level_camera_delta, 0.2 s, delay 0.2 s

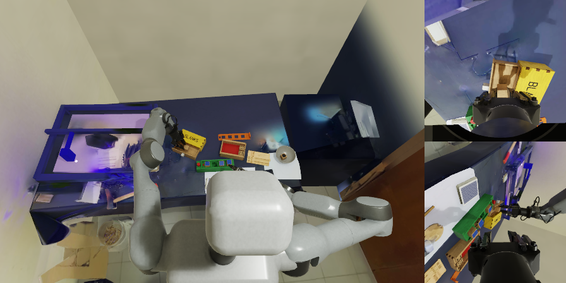R 95 1186 534, -69 33 64, -44 -90 -1, 44. L -174 1296 716, 33 94 -9, 27 0 96, 27. Camera 1347, 0 86 50, 100 1 0

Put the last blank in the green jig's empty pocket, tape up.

R517485472483496560501 L535438468497490475473
